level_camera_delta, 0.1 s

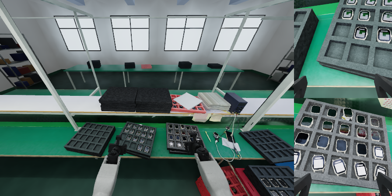R 368 740 449, 11 61 78, 99 -17 -1, 89. L -235 764 437, -10 64 76, 99 16 0, 89. Base. Camera 955, 0 55 84, 100 0 0

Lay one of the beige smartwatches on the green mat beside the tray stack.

R500500500500500500499 L500500500 B508507500
